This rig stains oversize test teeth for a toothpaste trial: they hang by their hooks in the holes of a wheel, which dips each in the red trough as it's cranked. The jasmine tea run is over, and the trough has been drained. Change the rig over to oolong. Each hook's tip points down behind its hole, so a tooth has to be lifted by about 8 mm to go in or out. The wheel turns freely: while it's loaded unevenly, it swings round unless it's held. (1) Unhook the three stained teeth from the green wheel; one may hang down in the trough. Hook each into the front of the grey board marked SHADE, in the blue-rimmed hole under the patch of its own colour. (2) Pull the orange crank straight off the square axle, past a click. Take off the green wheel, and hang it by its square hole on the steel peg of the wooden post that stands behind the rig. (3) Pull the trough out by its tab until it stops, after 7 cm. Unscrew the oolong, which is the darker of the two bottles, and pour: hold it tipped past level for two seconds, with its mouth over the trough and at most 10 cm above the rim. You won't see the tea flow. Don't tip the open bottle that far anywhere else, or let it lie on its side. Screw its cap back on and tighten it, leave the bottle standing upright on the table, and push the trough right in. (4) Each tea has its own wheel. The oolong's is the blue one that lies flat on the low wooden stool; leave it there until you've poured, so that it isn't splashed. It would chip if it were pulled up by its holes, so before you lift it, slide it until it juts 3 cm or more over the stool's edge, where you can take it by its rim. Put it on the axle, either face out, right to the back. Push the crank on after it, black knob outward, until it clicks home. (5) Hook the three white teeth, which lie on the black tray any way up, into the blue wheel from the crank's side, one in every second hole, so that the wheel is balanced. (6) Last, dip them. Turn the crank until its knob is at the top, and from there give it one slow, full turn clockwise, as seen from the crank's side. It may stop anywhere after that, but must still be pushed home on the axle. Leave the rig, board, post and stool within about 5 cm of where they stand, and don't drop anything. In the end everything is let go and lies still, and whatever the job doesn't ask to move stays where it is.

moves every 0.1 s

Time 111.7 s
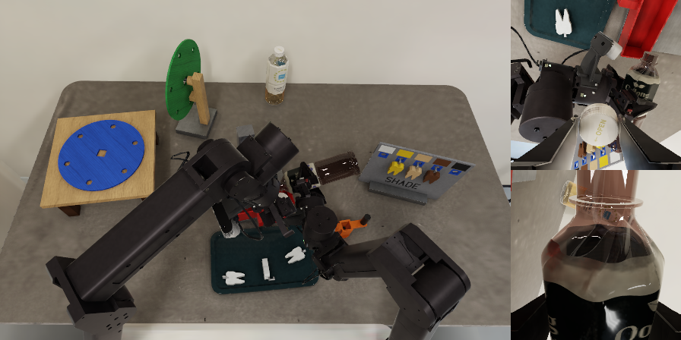C560 R533683359495509599465407507058 L514651321537591520458497591032

R499502500
hold
hold
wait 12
R500500500499501516490
R500500500498502533490
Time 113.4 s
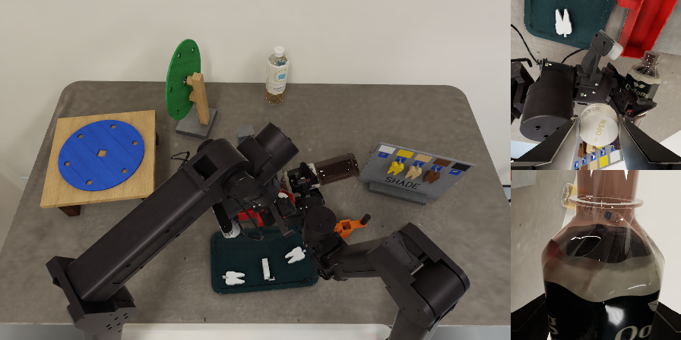C560 R533683359495510599469405508058 L514651321537591520458497591032

R500500500497503543490
R500499500497503545490
R500499500497503546490
R500498500498503546490
R500499500498503546490
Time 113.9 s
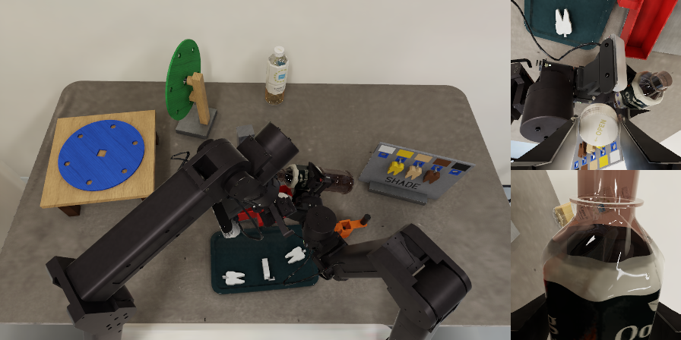C560 R533684358495511599542410512058 L514651321537591520458497591032

R500499500498503546490
R494494487497498533490
R488490474497493520490
R484490470498490511490
R484492470498489509490
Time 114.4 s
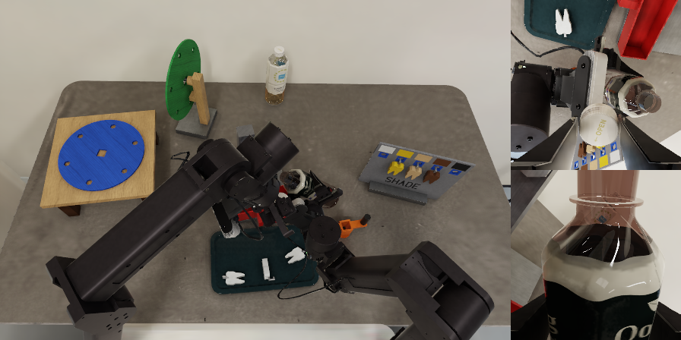C560 R529680350485511598572433518058 L514651321537591520458497591032

R486494470497489509490
R488494473497490508490
R492497485498494505490
R494499487498494505490
R494499486498494506490
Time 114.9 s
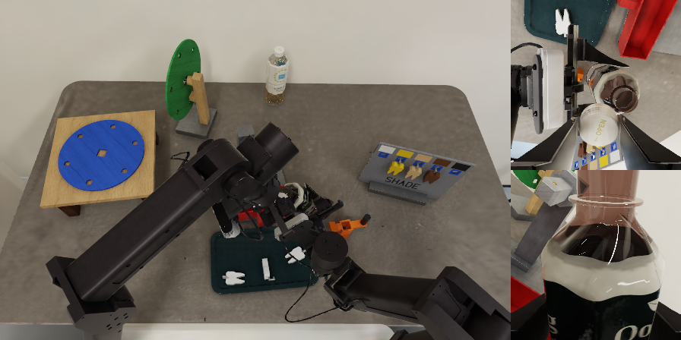C560 R525678340473512596575440528058 L514651321537591520458497591032

R492497486498493507490
R492497488499493506490
R495499492499495504490
R496499493499495504490
R496498493499495506490
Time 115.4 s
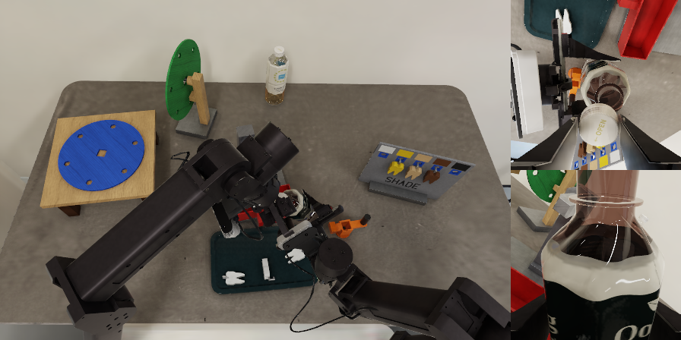C560 R523677336465512593576446535058 L514651321537591520458497591032

R496498492499494506490
R496497492499494506490
R496496493500494506490
R497497495500496505490
R499497498500498503490
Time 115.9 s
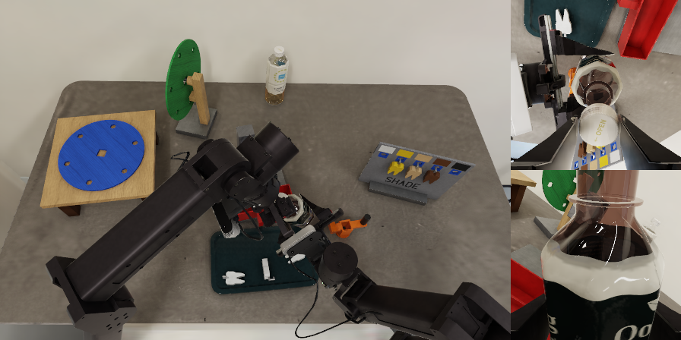C560 R522678333458511590577451542058 L514651321537591520458497591032

R500496499501499503490
R500497499
R499497499
R499497500
R499497500
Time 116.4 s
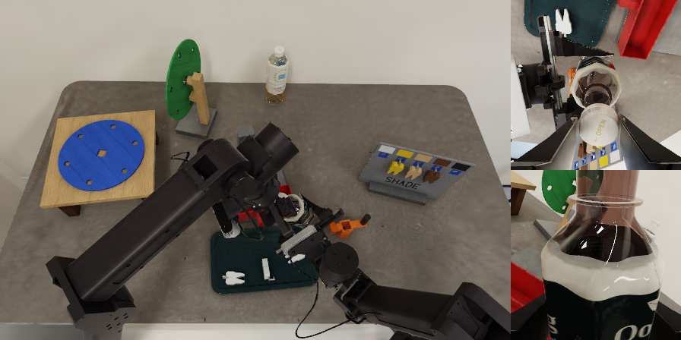C560 R521677333458510590577452542058 L514651321537591520458497591032

R500498500
hold
hold
hold
L501503500500500499490
L502506500501501498490
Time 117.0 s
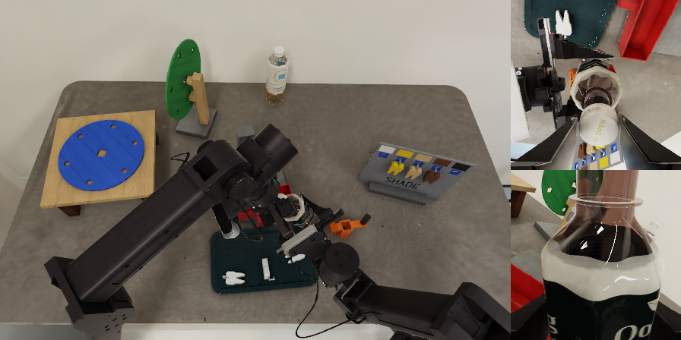C560 R521677333458510590577452542058 L514652321537591520458497591032

L504506501
L505505502501501497490
L505505501500501497490
L505505501500501497490
L504503500
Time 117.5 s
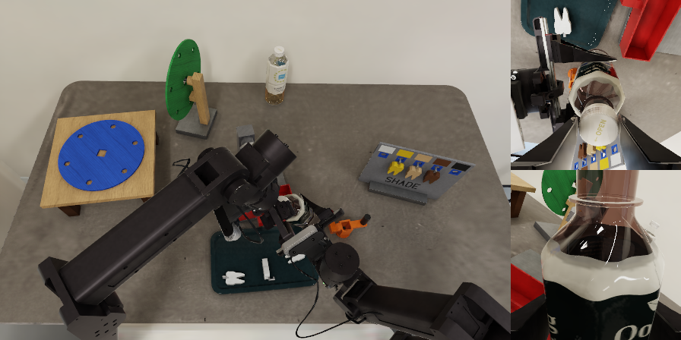C560 R521677333458510590577452542058 L515655321539590521458498591032

L503501500
L502499500
L502499500
L502499499
L502499499
hold
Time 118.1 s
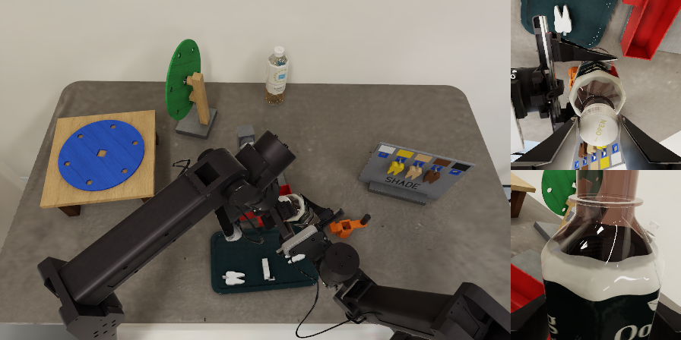C560 R521677333458510590577452542058 L515655321540589520458498591032

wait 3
L502501500
L503502499
L504505500
L503508501
L502506501
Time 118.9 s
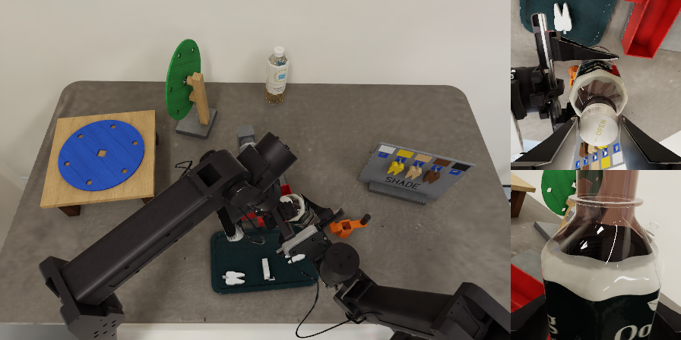C560 R522677333458510590578452542058 L516656322541589521459498591032

L503506501
L503508501
L503507501
L501504501509519505490
R498499500 L501503500518539510490
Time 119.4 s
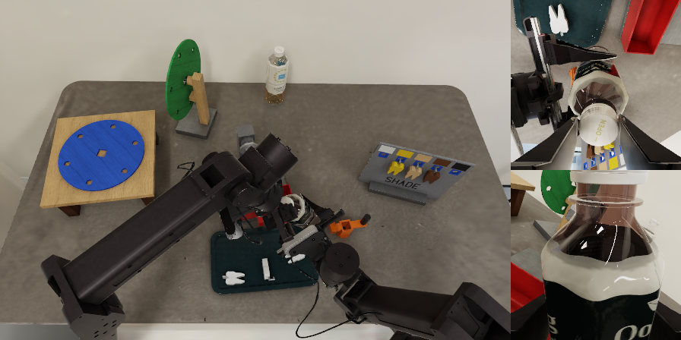C560 R522677333458510590578453542058 L517658322541589521472491595032

R498499500 L501503500524551513490
R499498500 L501503500525554514490
R499498500 L501503499526554514490
L501502499526554514490
L500502499526555514490
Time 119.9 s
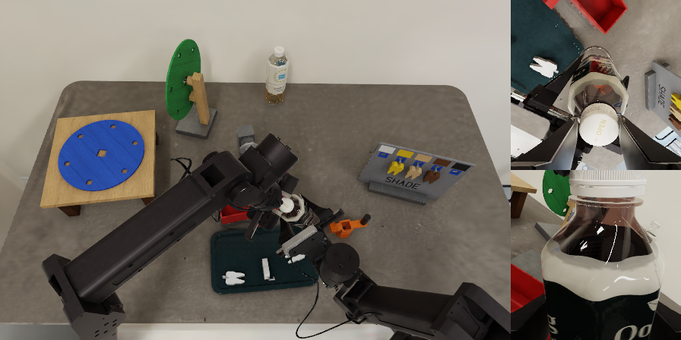C560 R521677333457509590577453542058 L517658322541589521553458574032

L500501499526555515490
L501501499526555515490
L501501499526555514490
L501501499526555514490
L501501499526555514490
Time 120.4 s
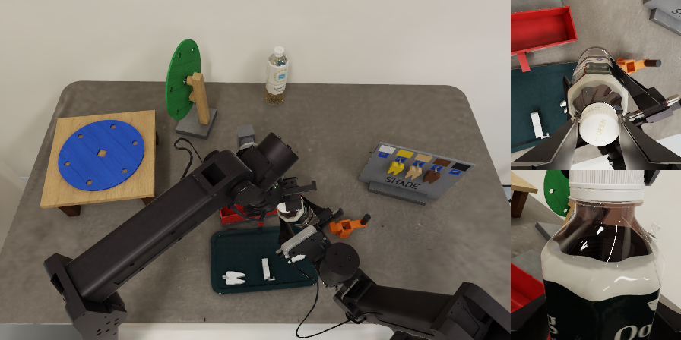C560 R521677333457510590577451542058 L517658323541589521591460490032

L501501499526556514490
L501500498527557515490
L500500497517538510490
R498502498 L499501497509520506490
R498503498 L497502498503508504490
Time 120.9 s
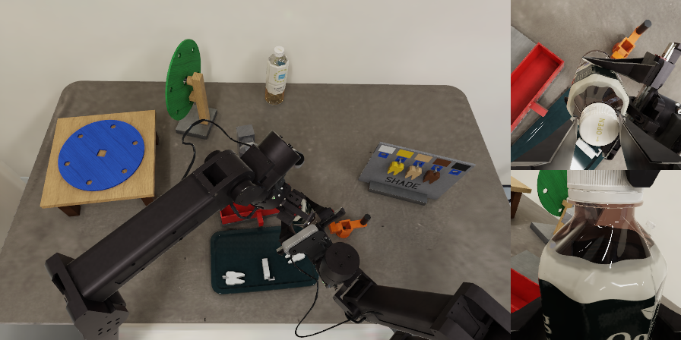C560 R522676333459509591578453540057 L518658323543588521574479436033

R498503498 L497502498502505503490
R498503498 L497502498502504503490
R499502499 L498502498501504503490
L498502499501503502490
L499501499
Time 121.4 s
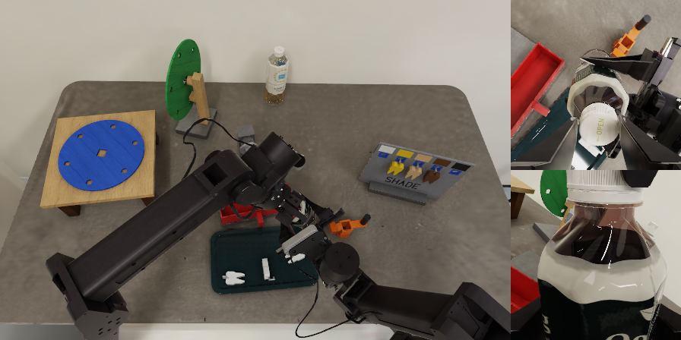C560 R522676333458509590578453541057 L518658322542588520572481433032

hold
hold
hold
L499501500500499501514
L499500500500499501513
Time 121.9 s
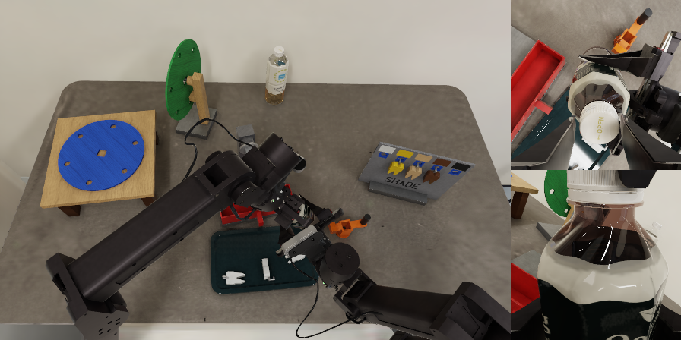C560 R521677332456510589577453543056 L516659322540590520571483432039

R502499501 L500499501500498499509
R503498502 L504497503500498497500
R503498502 L504497503500498497500
R502498501 L503498502
R501497501 L496490499500498498500
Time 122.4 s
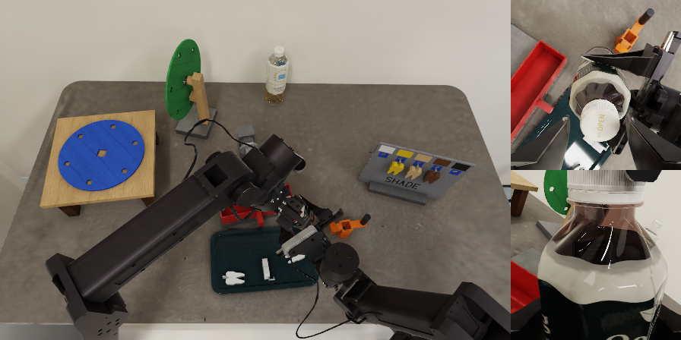C560 R521677333457510590577453542056 L517658322540589521572483432044

R500498500 L489481497500497499500
L488491496504492500500
L489508498507487500500
R507500513500503502490 L493518501508486500500
R514500527500506504490 L497517504508487499500
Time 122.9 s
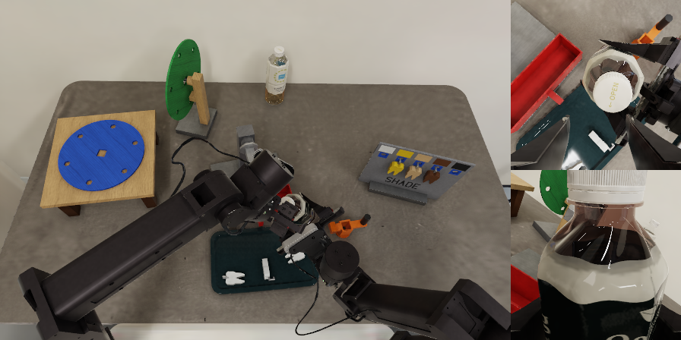C560 R523677336460510591579453540056 L512660320536587533581488442044

R518499535500508505490 L497514506509488499500
R511497523501504505490 L498508505506492499500
R509497521501503505490 L498509505506491499500
R511498527501504506490 L496512504507489500500
R516498534501507506490 L496516503508488500500
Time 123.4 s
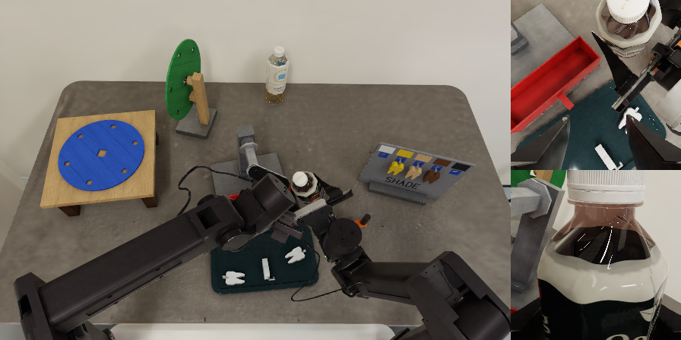C560 R531677350470507595586459530056 L510667321530583546588493454044

R512499523501505504490 L497510504506491500500
R511499522501504505490 L497510505506491499500
R513499528501505506490 L496514505507490499500
R516499534501507506490 L495518504508488500500
R512499522500505504490 L497510504506491500500
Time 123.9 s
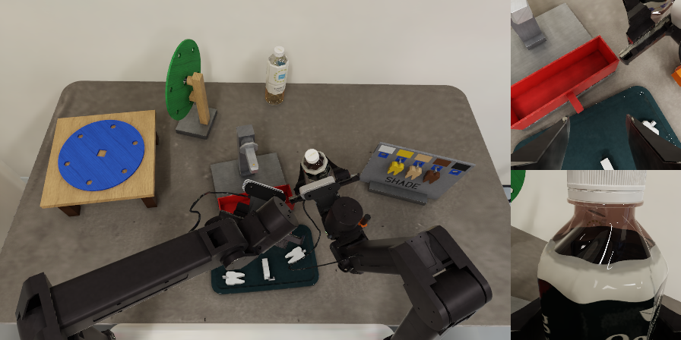C560 R537677363479504598592465521056 L509674322523579557594497466044

R511500522500505505490 L497510505506491499500
R512502529499506506490 L496515506507489500500
R516504535499508507490 L495520505508488501500
R512504523499506505490 L497512505506491500500
R511505523498507505490 L497511505506491499500
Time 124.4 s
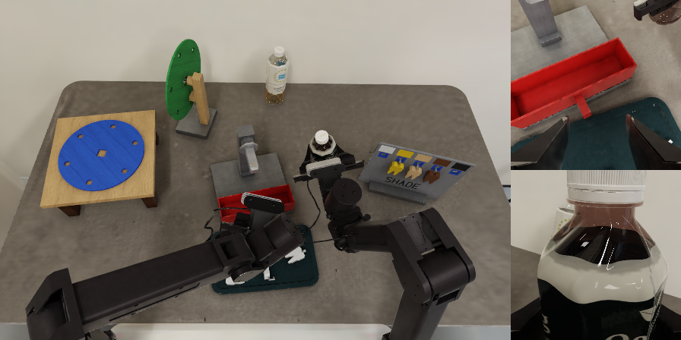C560 R543678376489502599596473511056 L508681324515573567598499479044

R511505530498508506490 L496515506507490500500
R515506536498509507490 L496521505507489501500
R513506523498507505490 L496514505505492500500
R511507523497507506490 L497512506505491500500
R510507530498508507490 L497515507506490500500
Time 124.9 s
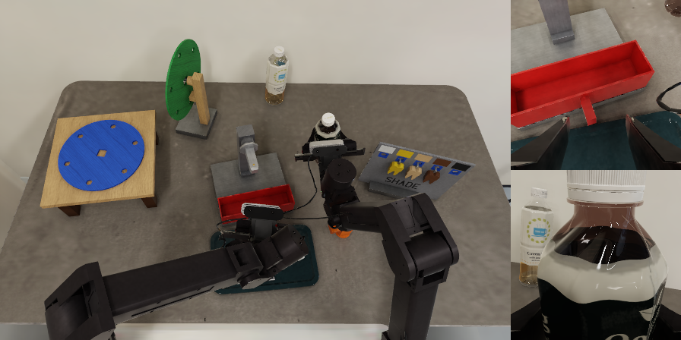C560 R548679390502502600598483499056 L507689326505568573600501492044

R513507536498510509490 L496521506507489501500
R511508524497508506490 L496513504506492500500
R511508524497507506490 L496514505506491500500
R510507528497507507490 L497516507506490500500
R512507529497508507490 L496519506506490501500
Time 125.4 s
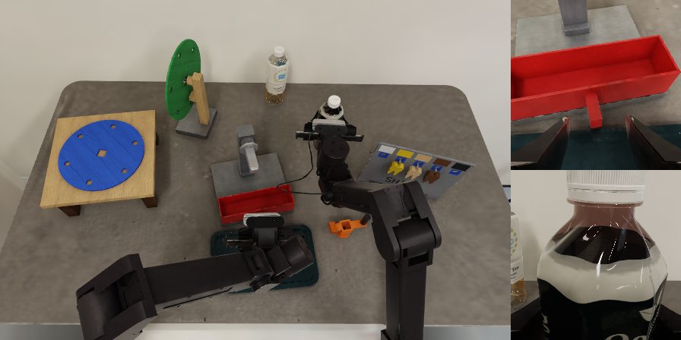C560 R553681404514505599599493486056 L506698328495562578600501506044

R511507524497508506490 L497513505506491501500
R507507514498505504490 L498506504505494500500
R503506505498502502490 L497507504504494500500
R502504502 L497509504505494501500
R502502501 L496511504504494502500
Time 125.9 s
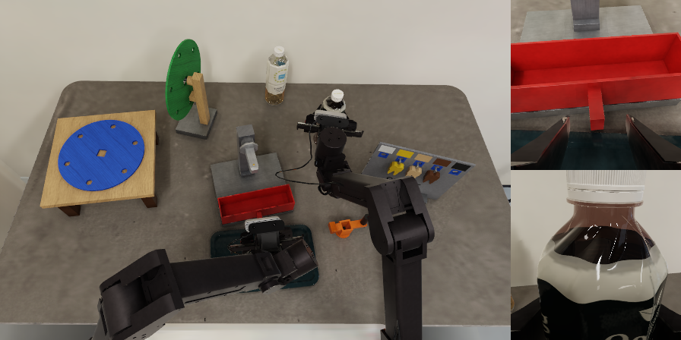C560 R555683408519507598598497481056 L506704330487558581599501515044

R502501501 L497508503504494501500
R501502501 L497505503504495501500
R502502501 L496506502504495502500
R501501501 L497506502503496502500
L496506502503496502500
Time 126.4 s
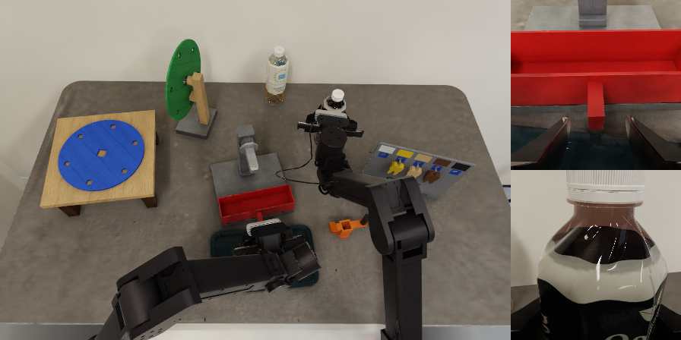C560 R555683408520508598598497481056 L506708331482555582598499521044

L496503501503497502500
L496501501502498502500
L497499500
L497499500
L497500500
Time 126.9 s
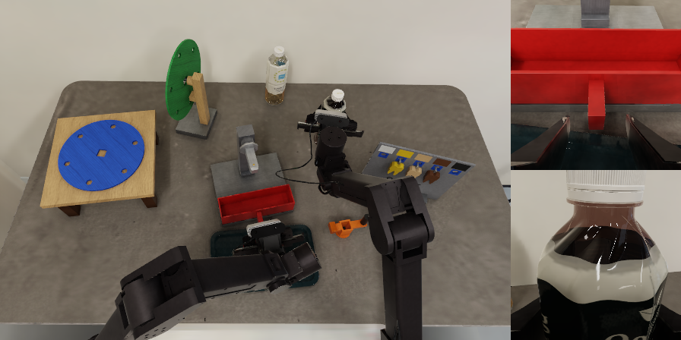C560 R555683409520508598598497481056 L506708331481554582597499523044

L497500500
L497500500
hold
hold
hold
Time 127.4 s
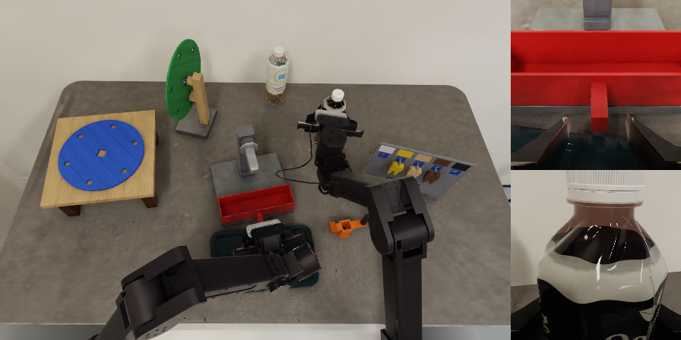C560 R555683409520508598598497480056 L506708331480553583597500523044

R500507499 L496500509
R500513499 L494500518
R499514498 L494500524
R497512497 L495501525
R497508498 L497502524
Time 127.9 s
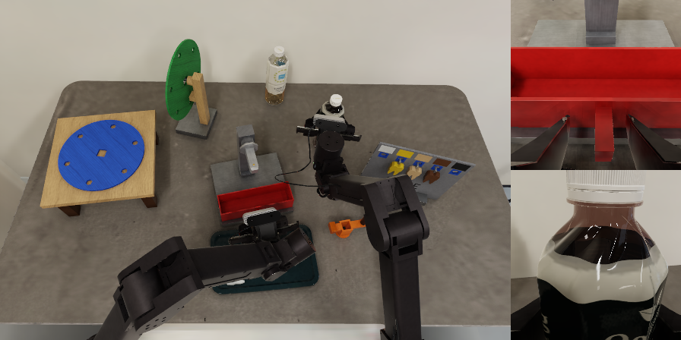C560 R555687408520508598598497480056 L503708339479552583597500524044

R498507499 L497502526
R499507499 L499501518
R499507499 L499500515
R499507499 L499500516
R499507499 L500500517
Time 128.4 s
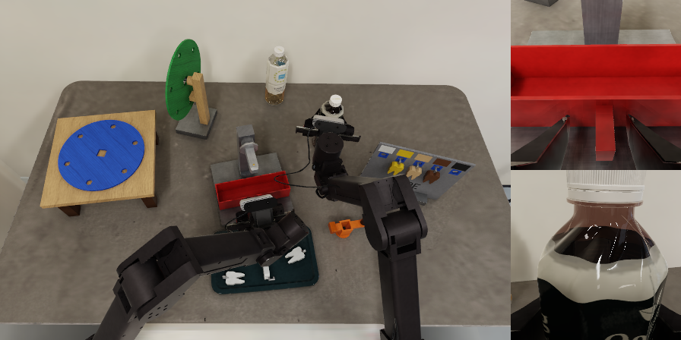C560 R555687408520506598598498480056 L501708347479553582597501524044

R499507499 L500500513
R499507499 L501500510
R499507499 L501500510
R500506499 L501500511
R500506499 L501500509
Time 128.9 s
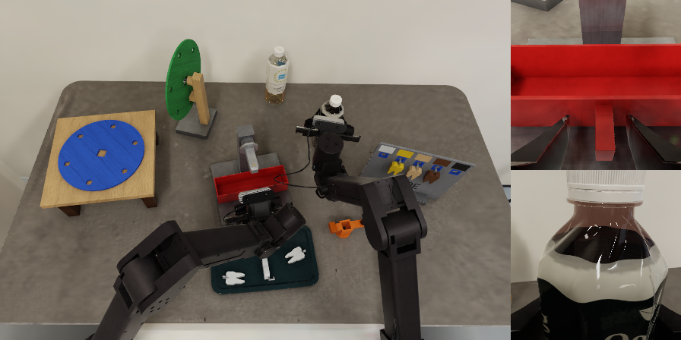C560 R555687408520506598598498480056 L500708351479553582597501524044

R500506499 L502500508
R500506499 L501500509
R500506499 L501500509
R500505499 L502500506
R500505499 L502500504
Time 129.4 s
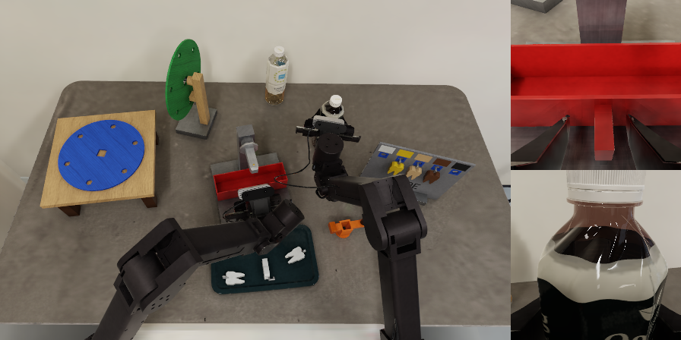C560 R555687408520505598598499480056 L500709353479553582597502523044

R500505500 L502499504
R500505500 L502499504
R500505499 L502499504
R500504499 L501499503
R500504500 L501499503
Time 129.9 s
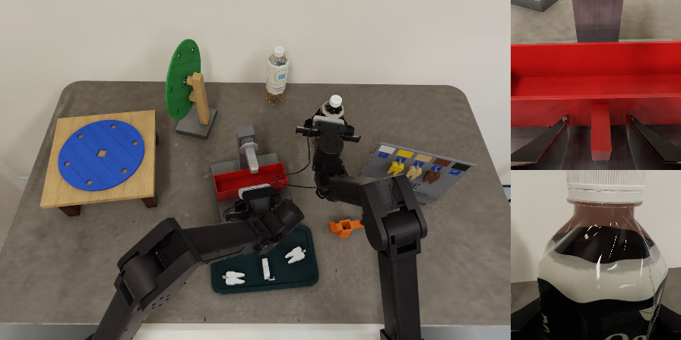C560 R555687408520505598598499480056 L500709354480554582597502522044

R500504500 L500499503
R500504500 L500498502
R500503500 L500498502
R500503500 L500499502
R500503500 L500499502
R500503500 L500499502
R500503500 L500498502
R500502500 L500499502
R500502499 L500499502
R500502499 L500499502
R500502500 L500499502
R500502500 L500498502
L500498502
L500499502
L500499502
R500502500499499500524 L504498488
R500501500499499500524 L507497473
